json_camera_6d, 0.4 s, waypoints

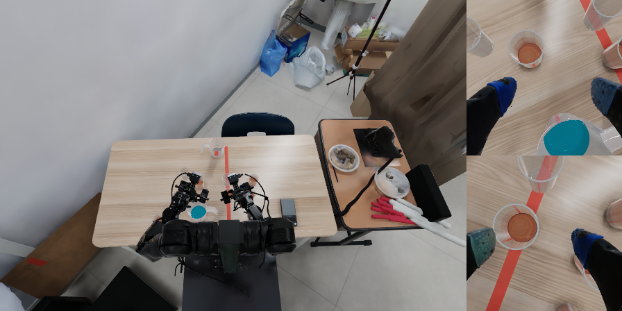R -1 172 1262, -24 -5 97, 92 -34 21, 70. L -165 155 1222, 24 -13 96, 92 35 -18, 69. Camera 1276, 2 -50 -87
{"right": {"position": [-0.001, 0.172, 1.262], "rotation": [-0.321, -0.939, -0.127, 0.916, -0.342, 0.212], "gripper": 0.070}, "left": {"position": [-0.165, 0.155, 1.222], "rotation": [0.313, -0.928, -0.200, 0.919, 0.349, -0.181], "gripper": 0.069}}

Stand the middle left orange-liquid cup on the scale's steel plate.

{"right": {"position": [-0.030, 0.181, 1.278], "rotation": [-0.359, -0.922, -0.142, 0.894, -0.384, 0.232], "gripper": 0.070}, "left": {"position": [-0.166, 0.154, 1.222], "rotation": [0.315, -0.928, -0.200, 0.918, 0.351, -0.182], "gripper": 0.070}}
